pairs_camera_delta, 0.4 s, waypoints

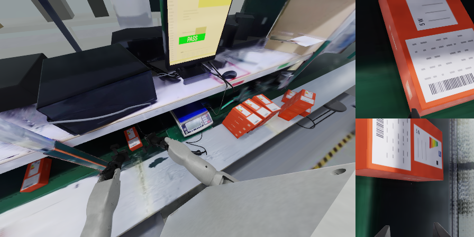R -241 153 767, -81 -3 58, -27 -86 -42, 30. L -381 236 734, -10 -28 95, 96 -28 1, 0. Base. Head -29 54. Camera 791, 0 -59 -81

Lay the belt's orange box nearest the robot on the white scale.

R: position x=-20 y=+6 z=+1 rotation rx=-1.2 ry=-0.8 rz=-1.2 grip=-1 | L: position x=+0 y=+0 z=+0 rotation rx=+0.0 ry=-0.1 rz=+0.0 | base forward=+0 left=+0 turn_left=+0.0
